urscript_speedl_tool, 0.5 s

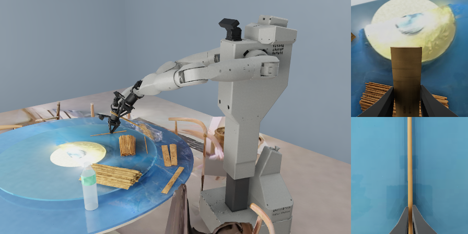R -431 845 2028, -28 95 -10, -34 0 94, 5. L -333 646 1807, -63 73 -25, -38 -1 92, 30. Base. Camera 891, 0 34 94, 100 0 0

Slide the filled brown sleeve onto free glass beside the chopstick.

speedl(in_tool([-0.002, 0.001, 0.003, -0.01, 0.01, 0.00]), a=5) # right
rq_move(192) # right
speedl(in_tool([0.000, 0.000, 0.000, 0.00, 0.00, 0.00]), a=5) # left
rq_move(255) # left
set_base([0.000, 0.000, 0.000])
